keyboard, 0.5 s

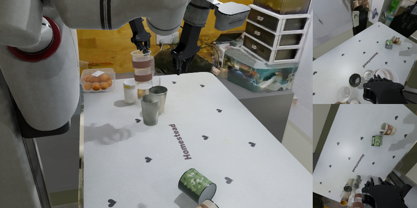R 66 298 730, -17 97 20, -72 2 -70, 20. L -35 346 995, 34 89 -31, -55 -8 -83, 5. Camera 634, 0 49 87, 100 0 0

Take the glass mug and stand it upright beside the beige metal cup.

R> z2 L> a28 f24 w47 i5 j4 x5
